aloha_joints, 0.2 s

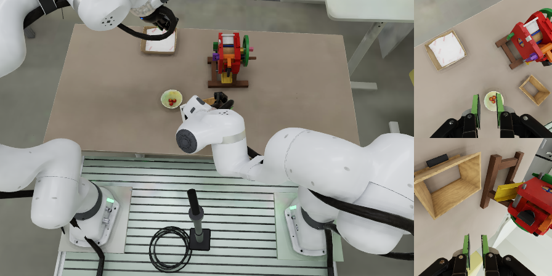R joints 5 -19 60 -143 -43 124 1, 323 -84 122, 68 -36 -63, 72 19 67, 19. L joints -86 -31 43 -120 30 118 -27, 470 128 332, 33 -20 -92, -41 -91 5, 28. Camera -204 -17 1076, 38 0 -92, 4 -100 1
[-1.506, -0.545, 0.759, -2.091, 0.523, 2.058, -0.476, 0.32, 0.085, -0.335, 1.051, -2.501, -0.748, 2.164, 0.025, 0.22]

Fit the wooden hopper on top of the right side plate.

[-1.506, -0.545, 0.759, -2.091, 0.523, 2.058, -0.476, 0.31, 0.094, -0.252, 1.075, -2.455, -0.702, 2.119, -0.027, 0.21]
